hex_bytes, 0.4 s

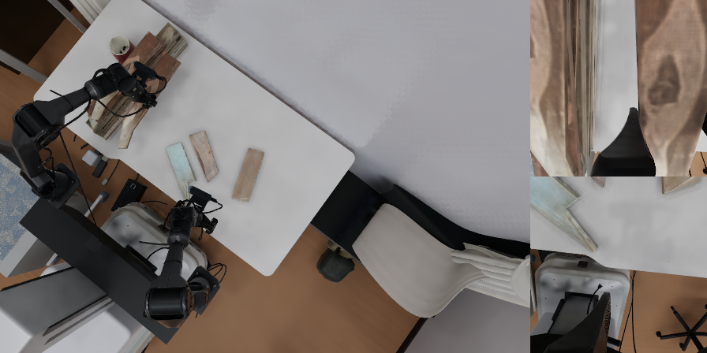R -229 1251 -37, 1 100 -3, 89 -2 -45, 99. L -427 1247 375, 0 100 0, 86 0 -51, 57. Camera 1443, 0 100 8, 100 0 0

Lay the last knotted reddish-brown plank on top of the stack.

7FE7F97FC8018057EF0029303D780880082491BD52
